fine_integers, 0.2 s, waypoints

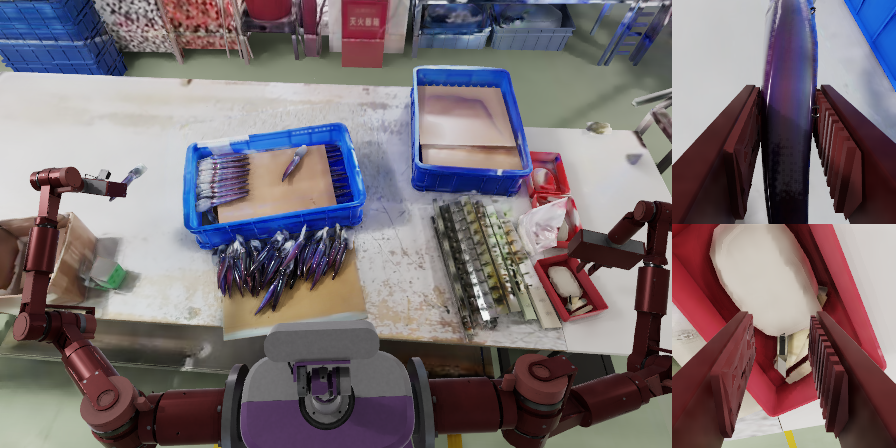R 412 -769 122, 0 -1 -100, -33 -94 1, 24. L 728 671 208, 57 -15 -81, -23 -97 2, 21. Camera -144 -26 1221, 57 0 -82, -3 -100 -2
41194,-76938,12201,30900,-5195,8,2389,72844,67061,20767,28890,-3274,9403,2144

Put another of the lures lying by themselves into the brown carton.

41216,-76931,12220,30902,-5203,20,2371,65592,78873,21848,29645,-1290,9143,0
